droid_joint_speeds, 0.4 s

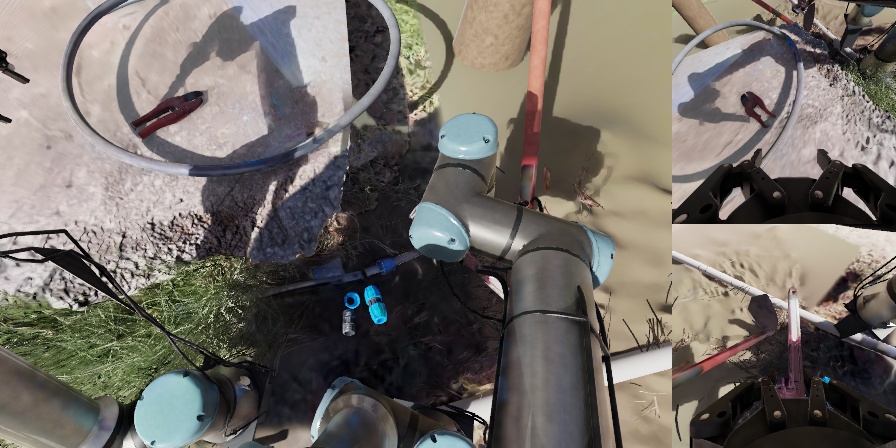R joints 76 -97 124 -112 -104 -67, 379 -245 339, -14 -22 -97, -81 59 -2, 50. L joints 131 -62 49 -72 -110 -48, 471 681 561, 14 -32 -94, -99 -2 -14, 88. Camera 100 -105 1033, 39 18 -90, 20 -97 -11

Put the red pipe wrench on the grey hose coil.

[0.09, -0.20, -0.27, 0.38, 0.06, -0.09, 0.89, 0.00, 0.00, 0.00, 0.00, 0.00, 0.00, 0.00]
